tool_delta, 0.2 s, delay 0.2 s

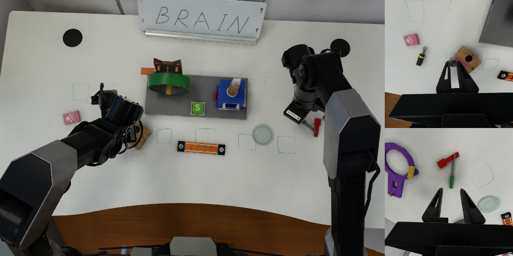R 298 904 196, 20 97 -16, -64 1 -77, 44. L -201 877 148, -14 94 32, 99 11 11, 19. Camera 951, 0 99 17, 100 0 0

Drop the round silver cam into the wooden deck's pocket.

R500500500500500500501 L495532515494484494481
